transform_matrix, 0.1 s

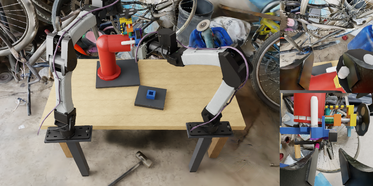R 364 -37 723, 71 67 -21, 19 10 98, 43. L 527 107 799, 94 -24 -26, -19 -96 19, 61. Camera -578 26 1402, 66 -3 -75, -4 -100 0
right matrix: -0.674 0.185 0.715 0.364 0.737 0.104 0.668 -0.037 0.050 0.977 -0.206 0.723; gripper: 0.043
left matrix: 0.291 -0.195 0.937 0.527 0.128 -0.962 -0.240 0.107 0.948 0.189 -0.255 0.799; gripper: 0.061

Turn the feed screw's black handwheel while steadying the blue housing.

right matrix: -0.663 0.152 0.733 0.368 0.747 0.084 0.659 -0.031 0.038 0.985 -0.169 0.729; gripper: 0.042
left matrix: 0.296 -0.159 0.942 0.526 0.104 -0.975 -0.197 0.121 0.950 0.157 -0.271 0.797; gripper: 0.060
